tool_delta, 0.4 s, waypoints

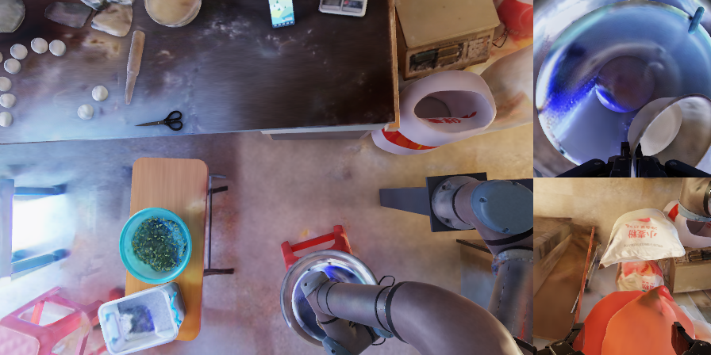R 1057 403 269, -5 88 47, -100 -1 -8, 87. L 98 1108 -389, -35 92 -19, 8 -17 -98, 6. Camera 1092, -11 99 4, 99 11 0

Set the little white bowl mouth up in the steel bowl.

R500500500500500500501 L549476623499502500494
